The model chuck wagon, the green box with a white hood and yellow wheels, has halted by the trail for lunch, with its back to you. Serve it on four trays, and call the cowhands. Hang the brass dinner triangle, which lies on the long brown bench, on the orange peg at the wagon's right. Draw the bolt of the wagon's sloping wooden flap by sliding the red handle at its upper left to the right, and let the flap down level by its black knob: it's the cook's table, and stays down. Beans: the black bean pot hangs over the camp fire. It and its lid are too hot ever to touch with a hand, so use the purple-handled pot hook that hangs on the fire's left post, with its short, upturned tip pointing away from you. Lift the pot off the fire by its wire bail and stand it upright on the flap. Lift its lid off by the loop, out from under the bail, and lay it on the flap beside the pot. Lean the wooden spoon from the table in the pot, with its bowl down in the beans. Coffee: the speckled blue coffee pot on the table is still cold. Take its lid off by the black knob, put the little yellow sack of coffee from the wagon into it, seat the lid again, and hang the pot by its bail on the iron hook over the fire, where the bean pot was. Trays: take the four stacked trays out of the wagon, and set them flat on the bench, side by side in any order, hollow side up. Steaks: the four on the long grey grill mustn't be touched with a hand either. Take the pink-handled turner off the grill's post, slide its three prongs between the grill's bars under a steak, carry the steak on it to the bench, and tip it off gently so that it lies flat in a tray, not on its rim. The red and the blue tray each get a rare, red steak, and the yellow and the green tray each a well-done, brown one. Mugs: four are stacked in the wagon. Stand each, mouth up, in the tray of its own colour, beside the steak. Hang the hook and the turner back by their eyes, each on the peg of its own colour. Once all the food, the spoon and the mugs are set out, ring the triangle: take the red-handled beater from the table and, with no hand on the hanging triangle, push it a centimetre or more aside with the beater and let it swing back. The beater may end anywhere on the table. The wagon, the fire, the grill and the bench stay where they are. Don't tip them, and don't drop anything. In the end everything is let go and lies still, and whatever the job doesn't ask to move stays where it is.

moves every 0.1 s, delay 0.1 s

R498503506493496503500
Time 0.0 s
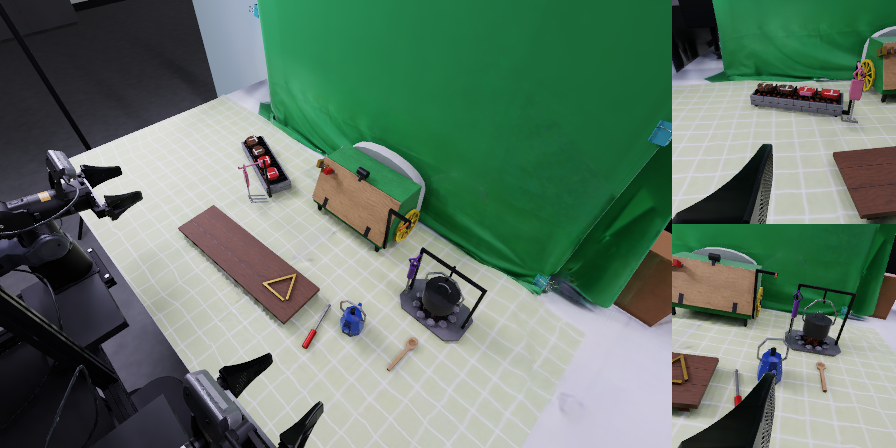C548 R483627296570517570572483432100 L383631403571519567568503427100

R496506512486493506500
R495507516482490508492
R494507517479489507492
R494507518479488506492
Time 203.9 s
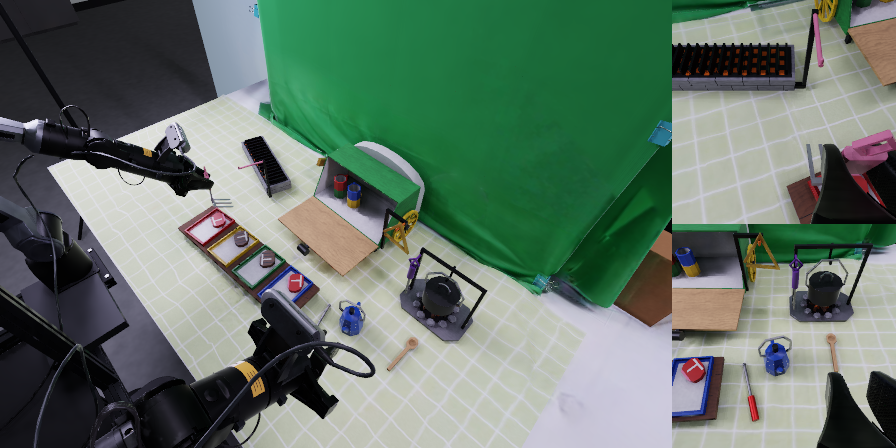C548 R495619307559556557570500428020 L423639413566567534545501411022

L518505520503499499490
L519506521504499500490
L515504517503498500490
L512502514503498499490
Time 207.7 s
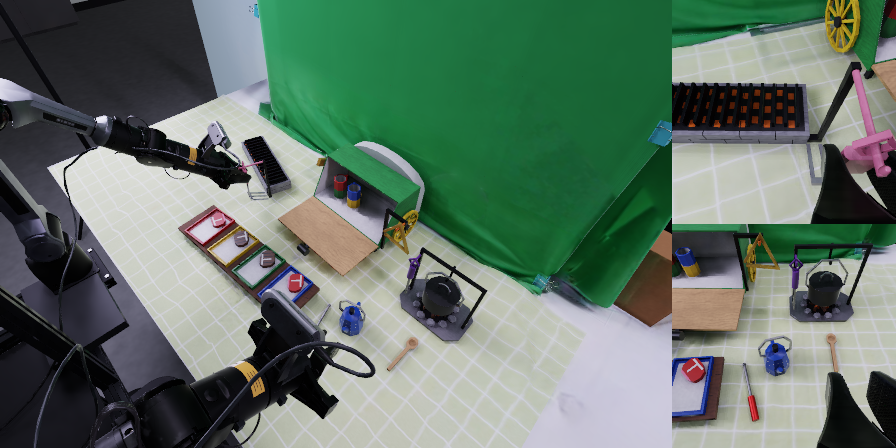C548 R495619307559556557570500428020 L442646426569563534545499411023

L499507498
L499507498
L499506497
L500504496
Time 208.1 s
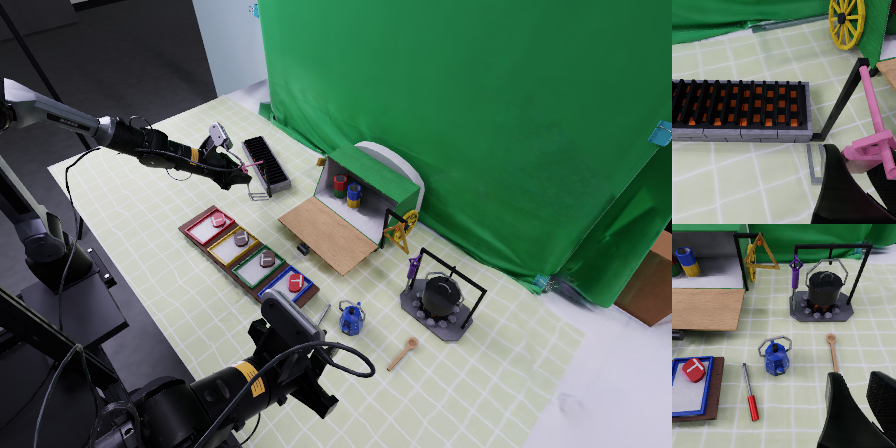C548 R495619307559556557570500428020 L442647426569564535546499411023

L499504496
L499504496
L499504496
L499504496
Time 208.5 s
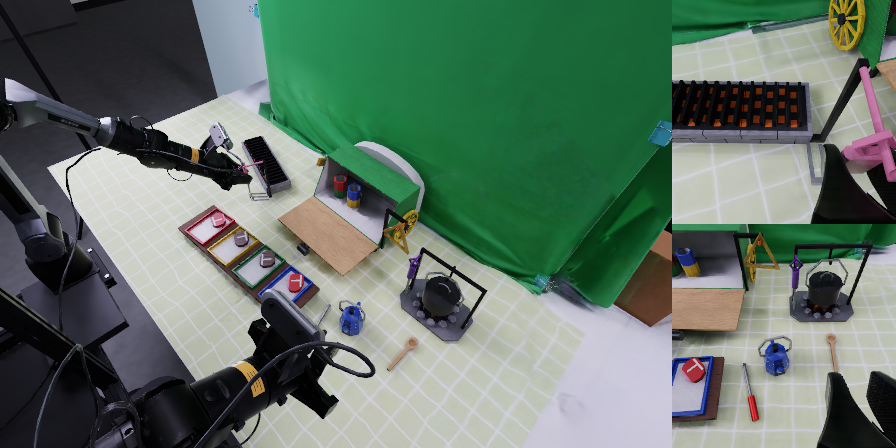C548 R495619307559556557570500428020 L442647426569564535546499411023

L498504496
L498503497
L498503498
hold
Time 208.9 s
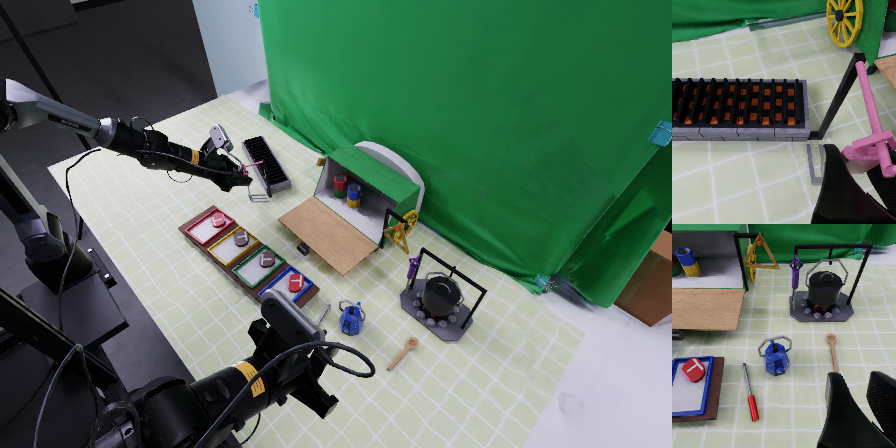C548 R495619307559556557570500428020 L442648426569564534545499411023

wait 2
L499500500500500500519
L499500500500500500519
L500500500500500500514
hold
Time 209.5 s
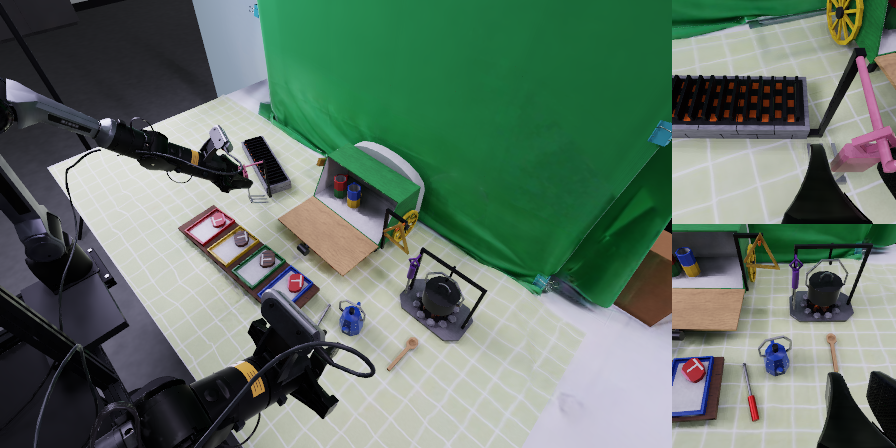C548 R495619307559556557570500428020 L441648425568564534545499411039

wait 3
L489494495
L477488490
L472486488
L472487489
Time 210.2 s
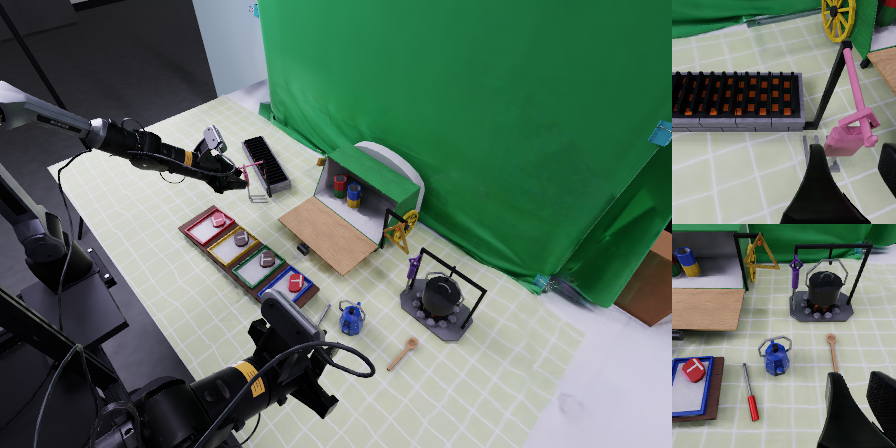C548 R495619307559556557570500428020 L438646423569564533544499410040

L483490488500499502500
L492491486501500503500
L509493482501501503500
L522495478502503503500
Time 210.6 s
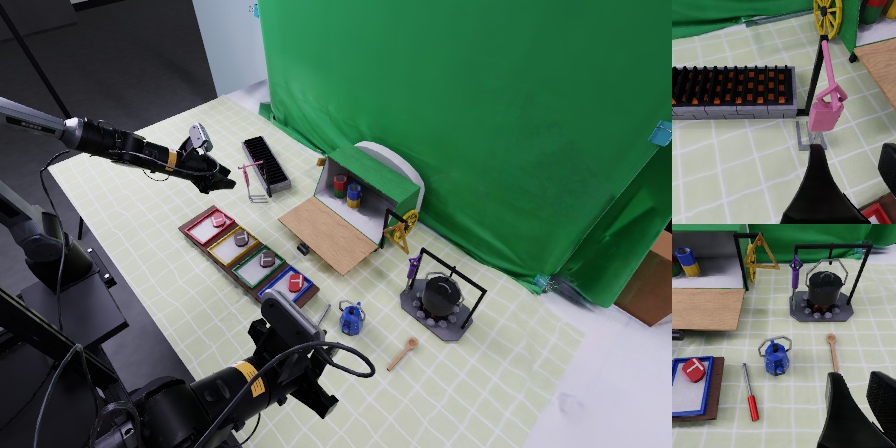C548 R495619307559556557570500428020 L434643418569564533543500410040

L531494478503504503500
L524495486502502502500
L526497489502500502500
L531498490502499502500
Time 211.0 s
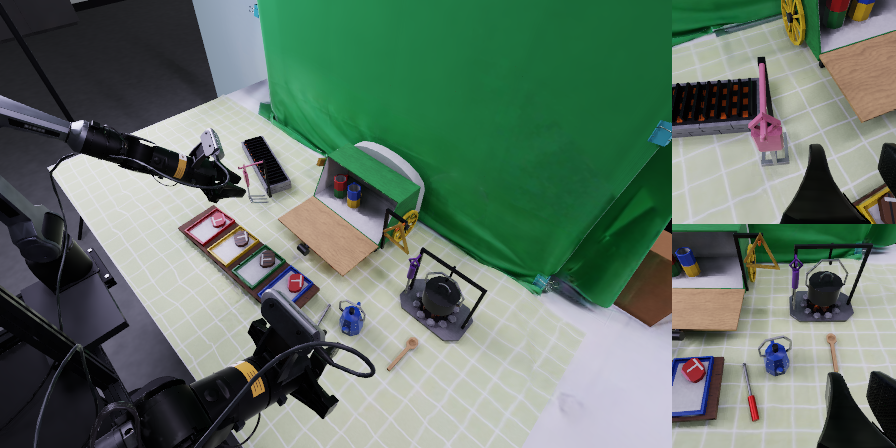C548 R495619307559556557570500428020 L442641410569566530538503407040

L537497488503499502500
L540497491503497501500
L541498496503495501500
L541498500503493501500
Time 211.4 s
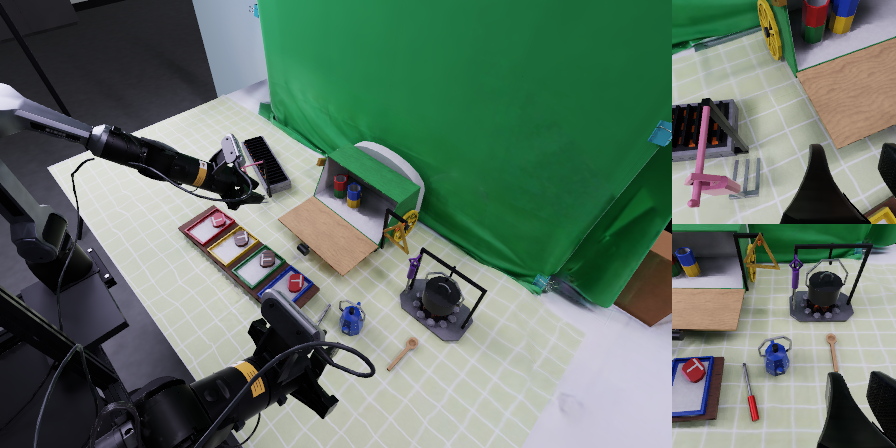C548 R495619307559556557570500428020 L455641405568566531537505407040

L541499504503492500500
L541500508502490499500
L542501510501489498500
L528500509501491499500
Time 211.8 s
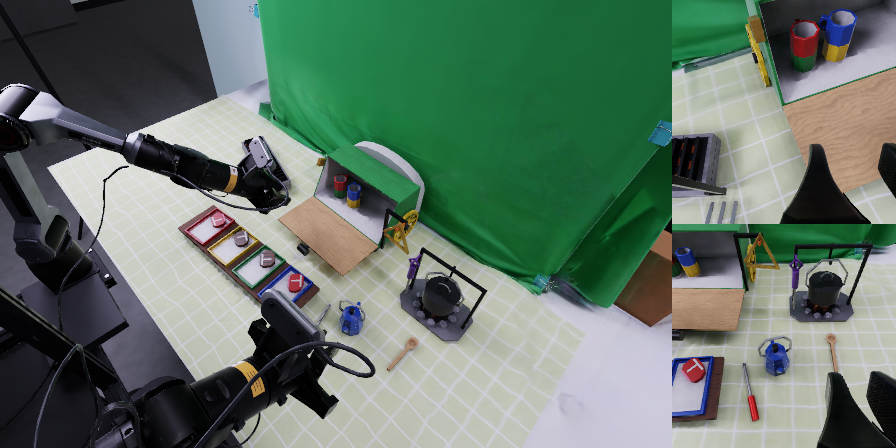C548 R495619307559556557570500428020 L469641404567565537542508410040

L528500508501491498505
L533500509501489497505
L540500510501488496500
L528499508501491497500
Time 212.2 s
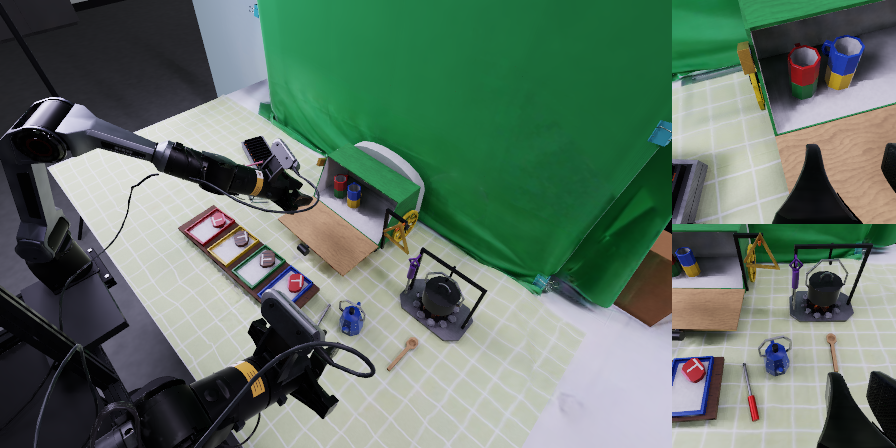C548 R495619307559556557570500428020 L481642406565563544550508414044

L527499508500490496500
L529499509500490494500
L530499508500490494500
L522500507500491495500
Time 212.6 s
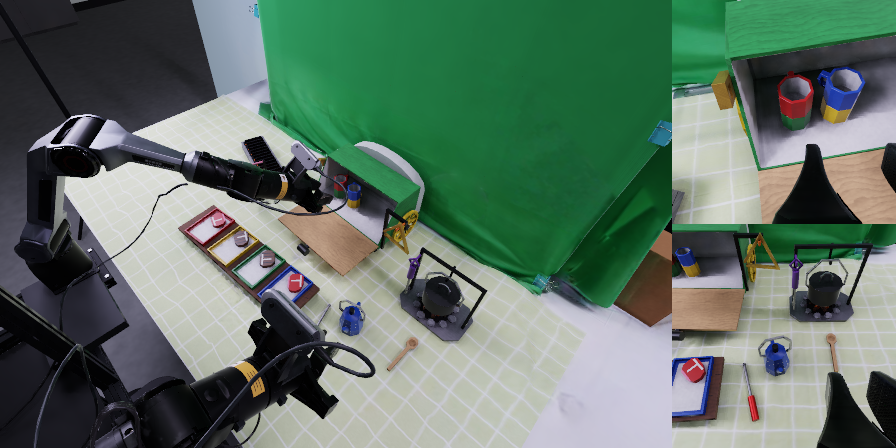C548 R495619307559556557570500428020 L492643408564559549558506419044

L518498507501492496500
L516497506500493496500
L514497506500494496500
L511498505500494496500
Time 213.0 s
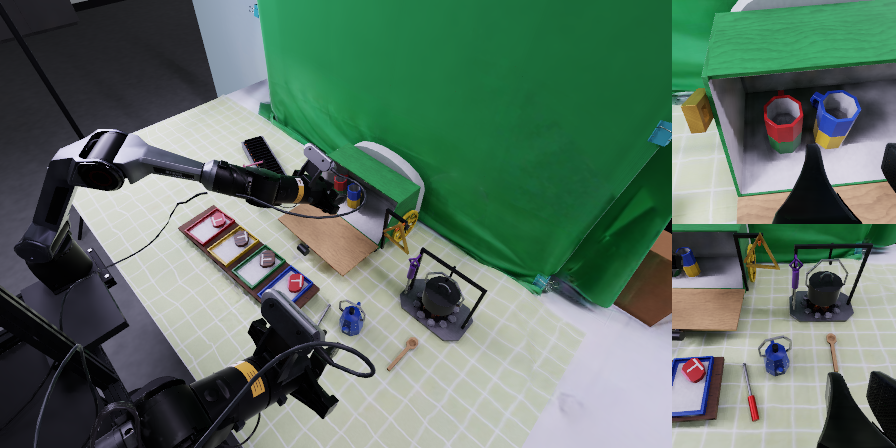C548 R495619307559556557570500428020 L499644409563556554563504422044

L509498504500495496500
L508498504500495497500
L508496504500495497500
L508496505501495497500
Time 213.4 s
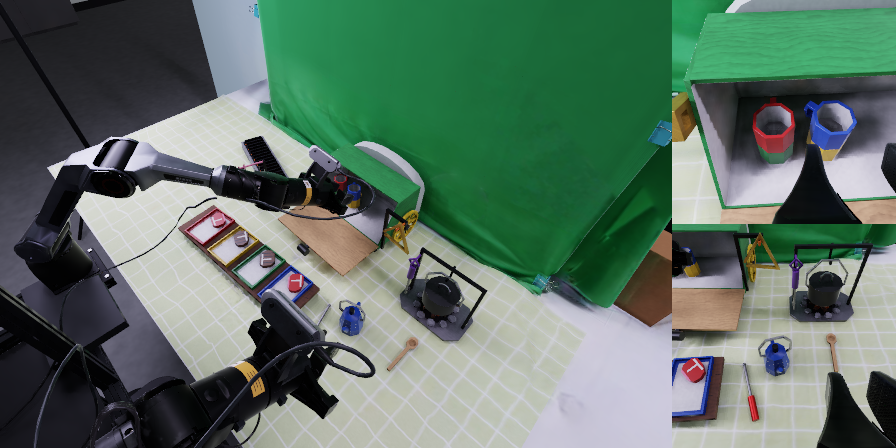C548 R495619307559556557570500428020 L503645410563555555566501425044

L506496504500496498500
L503497503500497498500
L500497503
L499497502
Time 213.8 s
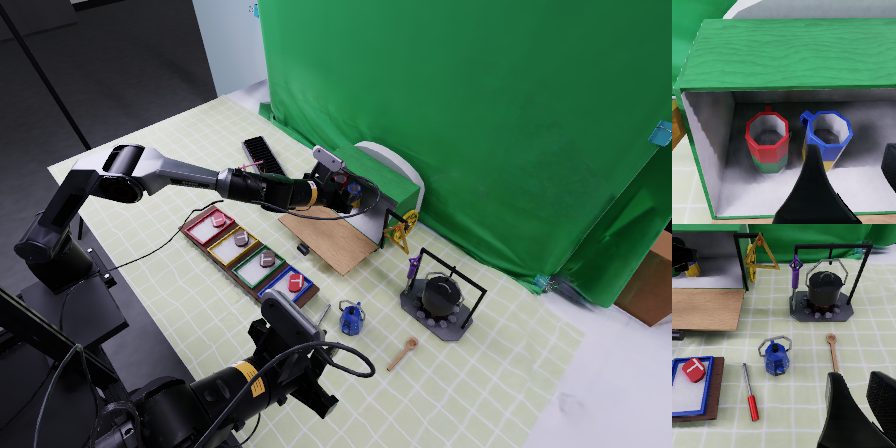C548 R495619307559556557570500428020 L505644410563553557567500426044

L499497502
L499497503
L499497502
L500497502
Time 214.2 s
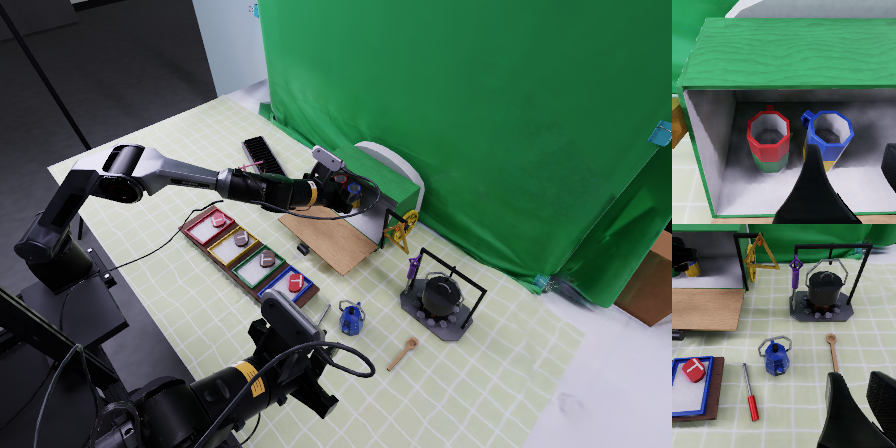C548 R495619307559556557570500428020 L504644410562553557568499427044

L500498501
hold
hold
hold
